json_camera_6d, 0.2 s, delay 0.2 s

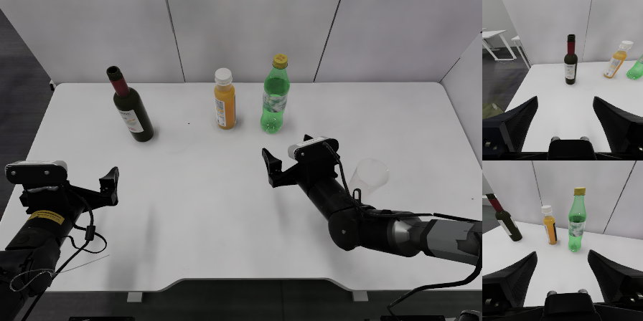R 96 -26 616, -38 -59 71, 92 -30 24, 90. L -291 24 555, -6 -52 85, 100 1 7, 99. Camera 683, 0 -50 -87
{"right": {"position": [0.096, -0.026, 0.616], "rotation": [-0.069, -0.749, -0.659, 0.922, -0.299, 0.244], "gripper": 0.090}, "left": {"position": [-0.291, 0.024, 0.555], "rotation": [0.046, -0.854, -0.518, 0.997, 0.009, 0.073], "gripper": 0.099}}

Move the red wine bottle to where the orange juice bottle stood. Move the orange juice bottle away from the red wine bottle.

{"right": {"position": [0.052, -0.057, 0.649], "rotation": [-0.063, -0.702, -0.709, 0.945, -0.271, 0.184], "gripper": 0.090}, "left": {"position": [-0.283, -0.017, 0.591], "rotation": [0.034, -0.818, -0.574, 0.999, 0.012, 0.041], "gripper": 0.099}}
